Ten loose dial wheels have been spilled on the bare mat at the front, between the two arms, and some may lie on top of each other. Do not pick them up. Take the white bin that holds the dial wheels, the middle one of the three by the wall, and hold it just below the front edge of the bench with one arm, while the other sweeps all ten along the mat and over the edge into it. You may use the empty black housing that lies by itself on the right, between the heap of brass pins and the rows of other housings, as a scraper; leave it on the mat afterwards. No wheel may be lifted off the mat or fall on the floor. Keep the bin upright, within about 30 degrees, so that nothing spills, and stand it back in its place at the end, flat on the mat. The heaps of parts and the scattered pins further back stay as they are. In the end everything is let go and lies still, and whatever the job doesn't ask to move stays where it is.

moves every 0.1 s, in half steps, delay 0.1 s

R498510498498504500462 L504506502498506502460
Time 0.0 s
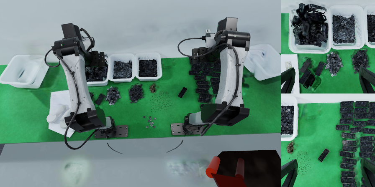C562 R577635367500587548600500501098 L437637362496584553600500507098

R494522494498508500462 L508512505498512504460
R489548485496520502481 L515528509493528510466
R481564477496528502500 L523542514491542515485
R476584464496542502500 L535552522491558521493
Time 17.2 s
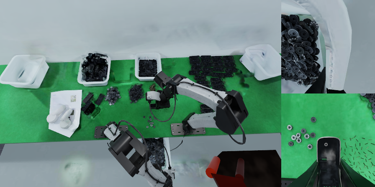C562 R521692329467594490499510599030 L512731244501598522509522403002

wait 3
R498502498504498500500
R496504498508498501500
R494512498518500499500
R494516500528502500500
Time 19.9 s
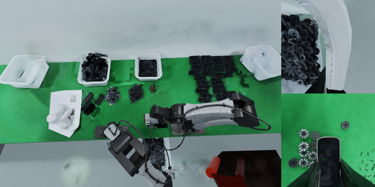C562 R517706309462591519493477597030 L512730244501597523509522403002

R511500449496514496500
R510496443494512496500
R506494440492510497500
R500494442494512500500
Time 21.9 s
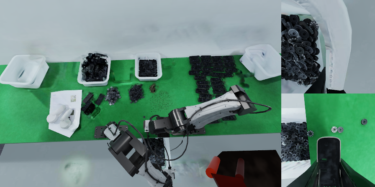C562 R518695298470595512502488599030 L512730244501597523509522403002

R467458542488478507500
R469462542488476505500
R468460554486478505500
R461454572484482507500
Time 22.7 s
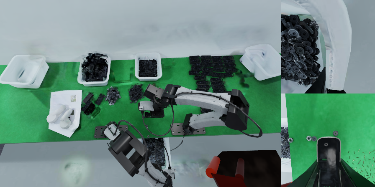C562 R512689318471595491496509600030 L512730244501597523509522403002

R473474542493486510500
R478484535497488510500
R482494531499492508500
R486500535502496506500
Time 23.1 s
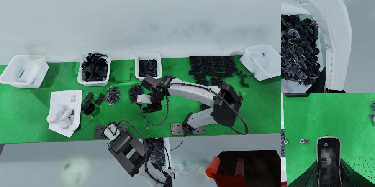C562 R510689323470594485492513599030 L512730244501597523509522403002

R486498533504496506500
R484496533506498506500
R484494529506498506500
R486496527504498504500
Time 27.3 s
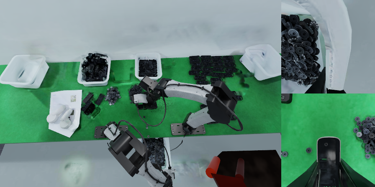C562 R502694329462592499486496599030 L512730244501597523509522403002

R516538495531510492500
R518546499521512491500
R516554499512510493500
R518554497507508492500
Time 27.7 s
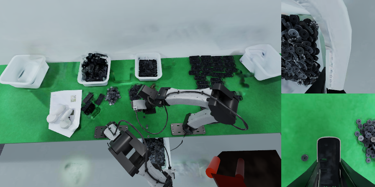C562 R500699328461591512487481597030 L512730244501597523509522403002

R525554492503506490500
R527542486501506490500
R527534484501504490500
R525528478501504492500
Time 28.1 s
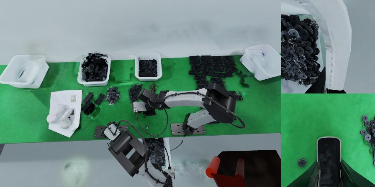C562 R501705328461591514488480597030 L512730244501597523509522403002

R526524472503504492500
R527520458502504494500
R525516448502506496500
R528516438498506494500
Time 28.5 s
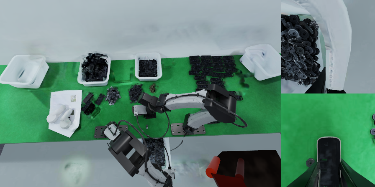C562 R501706323462591515487479597030 L512730244501597523509522403002

R530516438498508494500
R532514438498510494500
R534514440500510494500
R534514442500510494500
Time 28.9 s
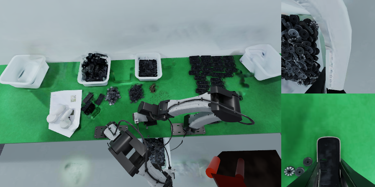C562 R502706313462591514485479597030 L512730244501597523509522403002

R534514446500512494500
R530510446500512496500
R527506448500512496500
R525502448500512496500
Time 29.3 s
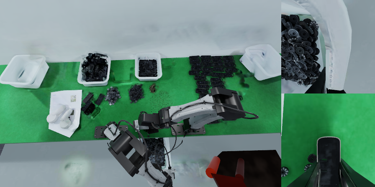C562 R503706303463592514485479597030 L512730244501597523509522403002

R521498449500512498500
R518496445500510500500
R514496445500510500500
R512498445500510500500
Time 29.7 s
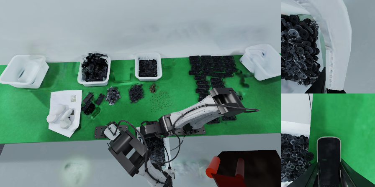C562 R507706291464592514485480597030 L512730244501597523509522403002

R507498450502512502500
R504496462502512504500
R502492476504512504500
R498480494506512504500
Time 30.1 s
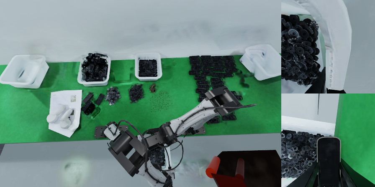C562 R508707283466593512485482597030 L512730244501597523509522403002

R496472504506510504500
R493446518506508506500
R494424526505504508500
R501418542497504512500
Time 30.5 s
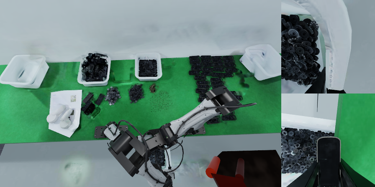C562 R510703283469594515487481597030 L512730244501597523509522403002

R508426559489506511500
R515450553490502507500
R521460549490498503500
R529464554488496501500
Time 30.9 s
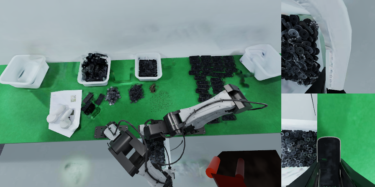C562 R512693292466593512494485599030 L512730244501597523509522403002

R534462562486496501500
R532458560484494505500
R530458556484490505500
R531458554484488505500
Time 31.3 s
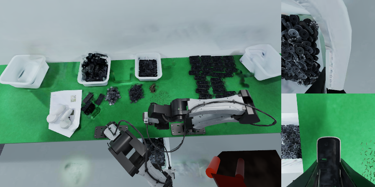C562 R519688306469595505502495600030 L512730244501597523509522403002

R529458554484486507500
R529458554484484507500
R527458554484482507500
R523468554484482507500
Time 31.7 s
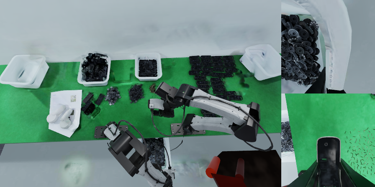C562 R526682318469595496506506600030 L512730244501597523509522403002

R517478549485482509500
R513484541489484509500
R507486522495484508500
R503496516500486506500
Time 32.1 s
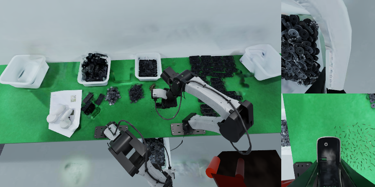C562 R529681326468594488504514599030 L512730244501597523509522403002

R503506514500490504500
R505512516500494502500
R505512514
R503512512
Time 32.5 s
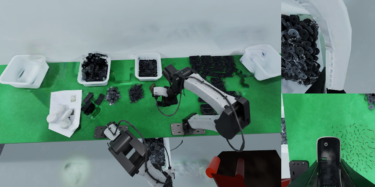C562 R530681329467593486500514599030 L512730244501597523509522403002

R503510508
R504514504
R502516504
R504518502
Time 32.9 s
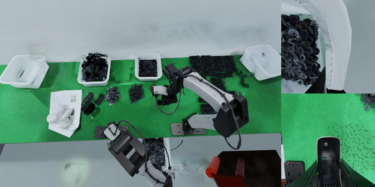C562 R529683332466593488499513599030 L512730244501597523509522403002

R504518496
R507514490
R507514488494498498500
R507512486494500498500
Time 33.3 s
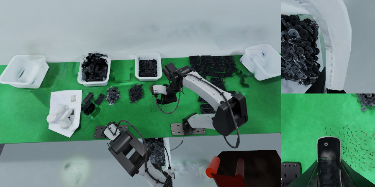C562 R529683333466593488498512599030 L512730244501597523509522403002

R507512486494500498500
R507512486
R507512486
R507512486
R507512486
R507512486
R507510490
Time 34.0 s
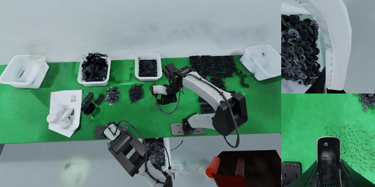C562 R529684332467593487498514599030 L512730244501597523509522403002

R504506494
R502502496
R502502496
R502502496
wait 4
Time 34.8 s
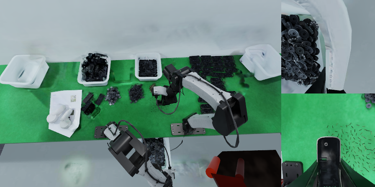C562 R530685332467593486498515599030 L512730244501597523509522403002

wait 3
R506498504502504500500 L501500488
R511500509502508500500 L500500476
R525500518504518500500 L504500444
R537502524506528498500 L506502410
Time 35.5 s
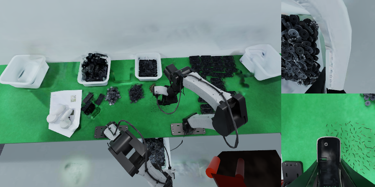C562 R531685332467593487502515599030 L512729244501597523508523403002

R550504533508538497500 L504502402
R557504542508544495500 L495502418
R563506546508548493500 L489470451502492504499
R565508546508548493500 L488440471502492502499
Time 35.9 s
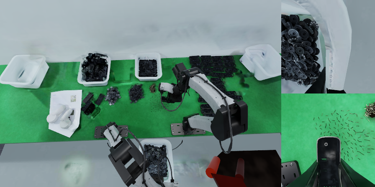C562 R539685337464593497522512597030 L513726230503597523506523403002

R567508544509548491500 L485406483502494502499
R567508542509550491500 L489376479
R567508542509550491500 L496348472490496493499
R566508540507552490500 L498342470489496491499
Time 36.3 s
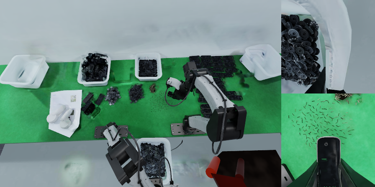C562 R551687345468594513550505587030 L509708231498596529507529405002

R560508538507552492500 L493352490493496492499
R556510534507552492500 L487366511494498494499
R548512527505554492500 L487390549494498494499
R541512523500556494500 L491410578494498494499
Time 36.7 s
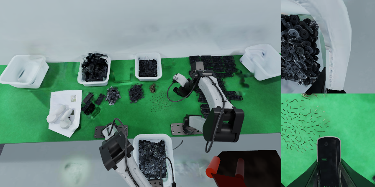C562 R559688350474594523568501573030 L507688232499596529507529404002

R535512518498558496500 L493440612
R533510516498560496500 L493468640
R529510514498560496500 L495488646
R527510514498560496500 L497492640
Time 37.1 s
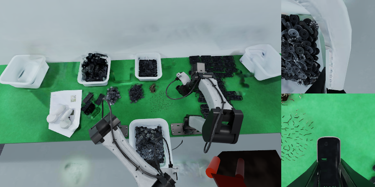C562 R563690353482594530586500551030 L504677254500597526511526404002

R525510512498558496500 L497492638502506498499
R521510511498556496500 L497492638502508498499
R517508511498552496500 L497492638502510500499
R517508511498550496500 L497492638504512500499
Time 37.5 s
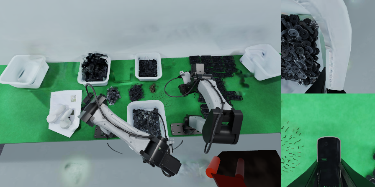C562 R566692354490594533596500530030 L502675274500597525514525404002

R517510509498550496500 L497494640504514500499
R515512509498550496500 L495494640504514500499
R515514509498554494500 L493494642506516502499
R517516509498558494500 L489494640506518504499
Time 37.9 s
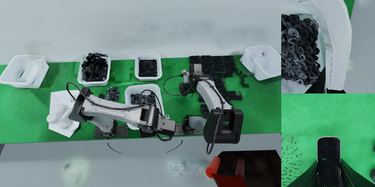C562 R566693355496594534600501508030 L499673298500597524516523404002

R519518509498560494500 L481496639506518504499
R519516509498562494500 L475498639506520504499
R519516509498562494500 L463500636504520504499
R519514509500562494500 L457500634504522504499
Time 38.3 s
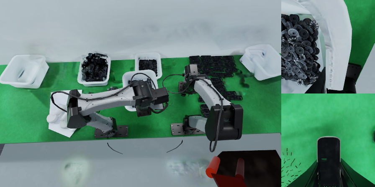C562 R567696355507595531598500479030 L494672324500597524518524405002

R517510511502560494500 L450502629502522504499
R517508511505560492500 L446504623500522504499
R515504513505554492500 L442506619498522502499
R515502515505548492500 L444508619496522502499
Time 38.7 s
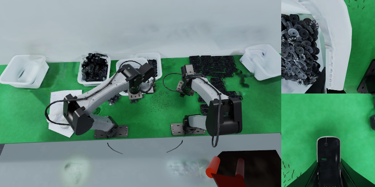C562 R568699354515595526589499454030 L482672345498597525517526405002

R515508519507536492500 L448506621498522498499
R515512523508526493500 L452500627500520494499
R513522521507516492500 L451494631503518492499
R513536509503510490500 L451494633503518492499
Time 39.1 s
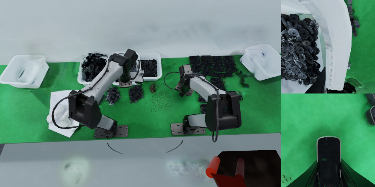C562 R568701356518595526582500443030 L470674360496597523515523404002

R512540501499506490500 L460512620503516492499
R512534499499504490500 L469528608503516490499
R510518501501504492500 L485554579503514490499
R510508501501504492500 L496570564501512488499
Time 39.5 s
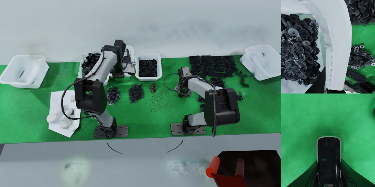C562 R569707357518595526581500442030 L460678377495597522512522403002

R510504503501504492500 L508586539499508488499
R510504503501504492500 L509604517493506490499
R510504503501504492500 L512598507491504489499
R510502503501504492500 L511582509493504490499
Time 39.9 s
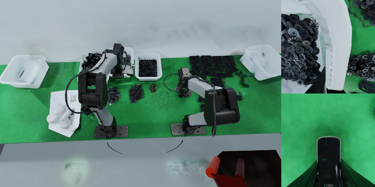C562 R569707356518595526581500441030 L458690383497597523508523403002

R510502503501504492500 L513564511497502490499
R510502501501502492500 L513556511499502490499
R510502501501502492500 L514548507497500490499
R508502501501502492500 L514544507497500490499
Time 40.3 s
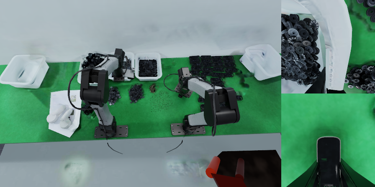C562 R569707357519595526581500441030 L458699383497598521508522403002

R508502501499502492500 L514534507497500488499
R508502501499502492500 L513524509499500488499
R508502501498502494500 L514518507499500488499
R508502501500502494500 L514518507499502490499
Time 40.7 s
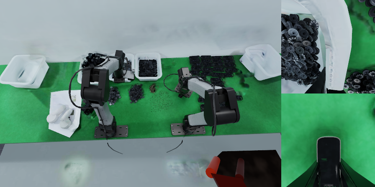C562 R569707357519595526581500441030 L458702383497598521508521403002

R508502501500502494500 L514518507499502490499
R508502501498502494500 L514518507499500490499
R508502501498502494500 L514518507499500490499
R508502501498502494500 L514518507499500490499
R508502501500502494500 L514518507499502490499
R508502501500502494500 L514518507499502490499
R508502501498502494500 L514518507499500490499
R508502501498502494500 L514516507499500490499
R506502500500502494500 L514518507499500490499
R506502500500502494540 L514516507499502490540
R508502501498502494540 L514516507499502490540
R506500500500502496531 L512518505497500490527
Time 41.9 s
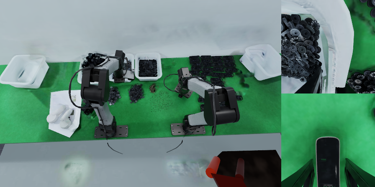C562 R569707357520595526581499441058 L458702383497598522508522403029

R504498502500502496510 L512518505497500490500
R504498502502502496505 L512518505497500490500
R504498502 L512518505497500490500
R504498502 L512518505497500490500
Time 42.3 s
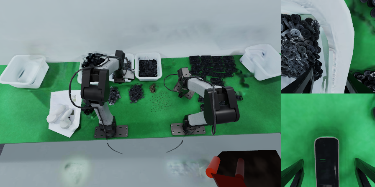C562 R569708356521595525580498441078 L458702383497598522508522403043

R504498502 L514518505497500490500
R504498502 L512518501497502492500
L510514501496502494500
L508510501498502494500
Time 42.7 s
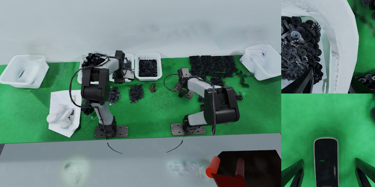C562 R570708357522594525580498440078 L459703384499598522508522403043

L508510499496500494500
R496488498 L506498496496500494500
R492476495 L506486494
R487444487 L507448488
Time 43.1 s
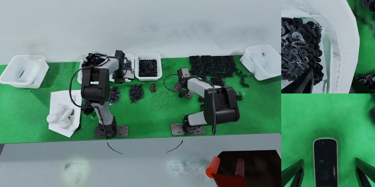C562 R570707356523594525580497440078 L459703384500598521509521403043

R481412489 L509412489
R474378500512500503500 L509372487510500495500
R470362504516502503500 L509354483514500493500
R474374502516504505500 L508370476512500495500
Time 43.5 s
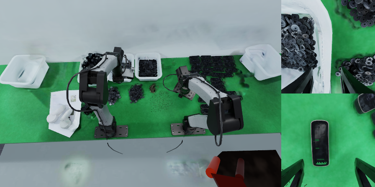C562 R567696349524595520581492442078 L458691378499599516508516402043

R478390505516504505500 L508394476510500495500
R484420505514504505500 L507428482508500495500
R486438507512504503500 L509448489506500494500
R492458507508504503500 L510466497506500494500
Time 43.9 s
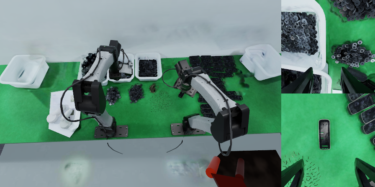C562 R564682348523594523581494441078 L458676373499598519509519402043

R495468512508502503500 L510476501504500494500
R497474512508502503500 L510482503504500496500
R497478510506500502500 L512482503504500496500
R497478510506500502500 L510482503504500494500
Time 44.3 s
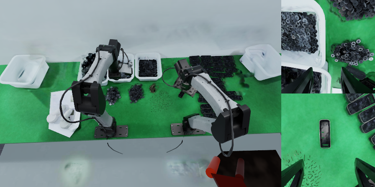C562 R564681348524594524580495440078 L458675373499598519509519402043

R495478510506500502500 L510482503504500494500
R497478510506500502500 L510482503504500496500
R497478510506500502500 L512482503504500496500
R495478508506500502500 L510482503504500494500
R497478508506500502500 L510484503504500494500
R497478510506500502500 L510484503504500496500
R497478510506500502500 L512484503504500496500
R497478508506500502500 L510484503504500494500
R497478508506500502500 L510484503504500496500
R497478508506500502500 L510484503504500496500
R497478510506500502500 L510484503504500496500
R497478510506500502500 L510484503504500496500
R497480508506500502500 L510484503504500494500
R498484506 L510484503504500494500
R498484506 L510484503504500496500
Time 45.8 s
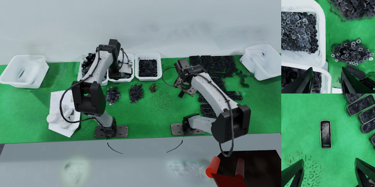C562 R564680348523594524580496440078 L458675373499598519509519402043

R498484506 L510484503504500496500
R498484506 L510484503504500496500
R498484506 L510484503504500496500
R498486506 L510484503504500494500
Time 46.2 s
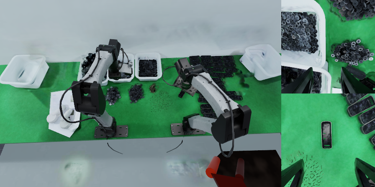C562 R564679349523594525580497440078 L458675373499598519509519402043

done
